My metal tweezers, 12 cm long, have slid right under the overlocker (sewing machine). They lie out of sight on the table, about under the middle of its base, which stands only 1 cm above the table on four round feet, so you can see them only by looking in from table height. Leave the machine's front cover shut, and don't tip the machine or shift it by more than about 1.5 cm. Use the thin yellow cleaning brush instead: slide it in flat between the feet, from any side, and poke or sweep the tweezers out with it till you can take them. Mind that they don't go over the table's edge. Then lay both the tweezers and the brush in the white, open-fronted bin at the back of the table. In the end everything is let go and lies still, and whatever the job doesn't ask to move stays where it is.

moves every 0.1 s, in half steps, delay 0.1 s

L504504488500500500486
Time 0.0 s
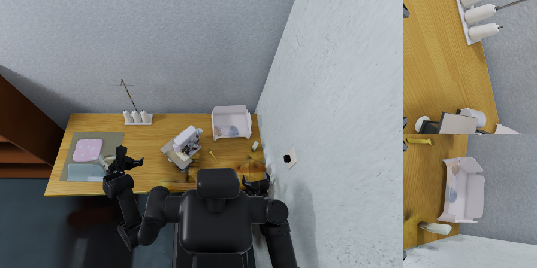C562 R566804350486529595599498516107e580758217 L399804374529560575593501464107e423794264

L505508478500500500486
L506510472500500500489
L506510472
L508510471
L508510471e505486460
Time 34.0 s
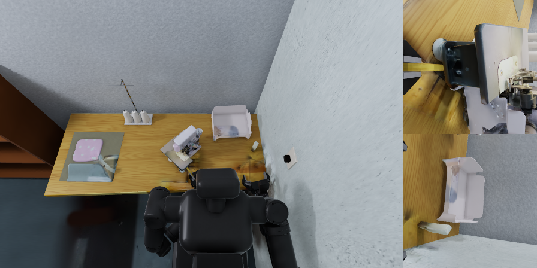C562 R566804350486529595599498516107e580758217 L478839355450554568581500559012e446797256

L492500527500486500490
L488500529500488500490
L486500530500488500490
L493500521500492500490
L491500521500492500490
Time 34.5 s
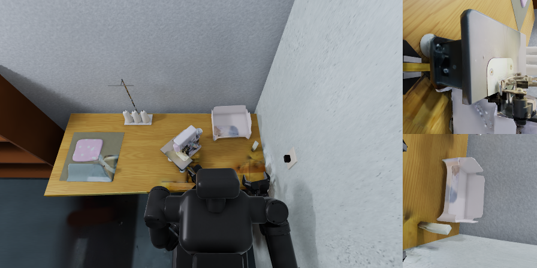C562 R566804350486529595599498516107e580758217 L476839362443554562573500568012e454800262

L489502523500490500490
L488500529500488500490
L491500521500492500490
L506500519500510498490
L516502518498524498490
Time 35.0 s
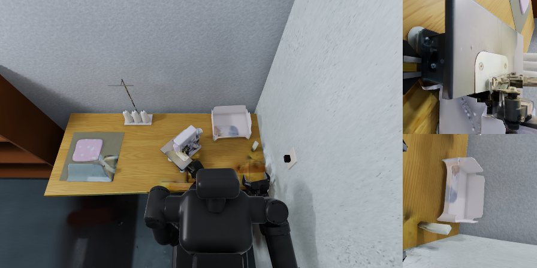C562 R566804350486529595599498516107e580758217 L474839367439554558569500572012e456801266

L513498512498528500490
L506498503500526500490
L502500498500526500490
L502500498498526500490e442494497
L502500498498526500490e442492499
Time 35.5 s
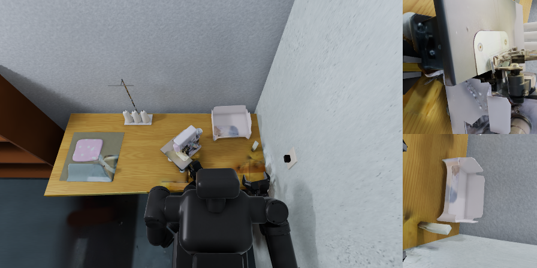C562 R566804350486529595599498516107e580758217 L476839368455555570584500554012e446800265

L504498501500528500490
L502498498500528500490
L502500498500526500490
L502500486500522500490
L501500474498518500490
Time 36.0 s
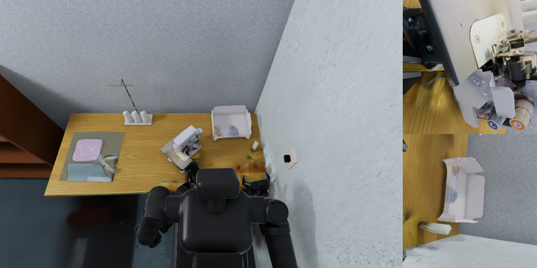C562 R566804350486529595599498516107e580758217 L477839368472555579594500533012e432797264

L502502468498518500490
L503502480498512500490
L507502481498516500490
L511500475500522498490
L510502469498526500490
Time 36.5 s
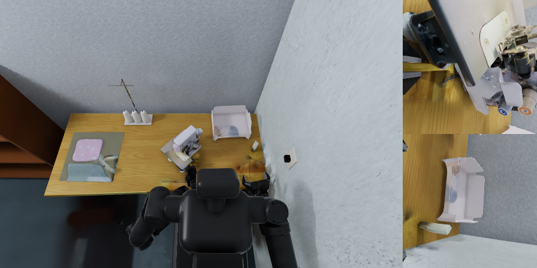C562 R566804350486529595599498516107e580758217 L478839363485556581598500518012e423793262

L512500471498526500490
L506500483500516500490
L506500483500514500490e483486490
L511500479498518500490e479484491
L504500482498514500490
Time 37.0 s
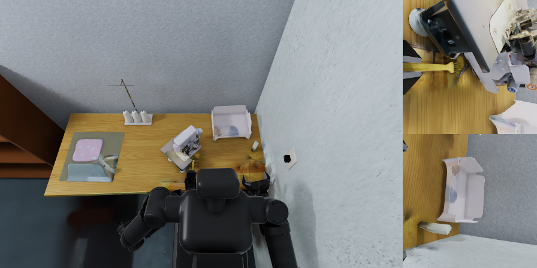C562 R566804350486529595599498516107e580758217 L480839357500556583600500500012e415788260

L504498486500512500490
L508496487500510500490
L510494487500510500490
L510496487500510500490
L506498489500508500490
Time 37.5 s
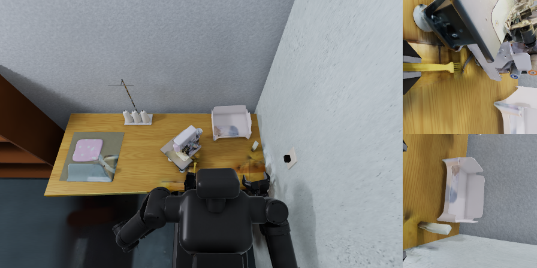C562 R566804350486529595599498516107e580758217 L481838353508557582600500491012e410785260

L519478492500520500490
L531458496500534500490
L520466503502522500490
L503486504
hold
